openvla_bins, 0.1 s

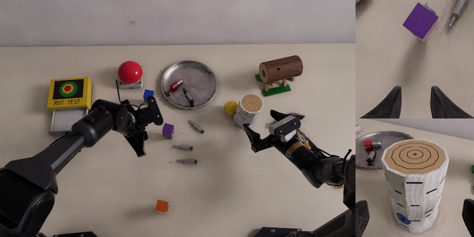R 252 9 861, -45 -56 69, 87 -45 21, 94. L -105 41 840, 21 22 95, 32 90 -28, 29. Camera 876, 0 -43 -90

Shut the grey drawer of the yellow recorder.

128 128 128 128 128 128 243 118 125 130 132 124 117 78
